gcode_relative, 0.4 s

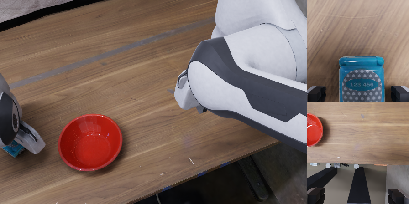R 321 -248 303, -4 2 -100, 0 -100 -2, 77. L 570 182 29, -2 1 -100, 85 53 -1, 78. Camera 22 29 883, 50 -22 -84, -40 -92 0

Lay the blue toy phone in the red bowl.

T1 G91 G1 X0.0 Y0.0 Z0.0 A0.0 B0.0 C0.0 S78.0
T2 G91 G1 X0.0 Y0.6 Z0.4
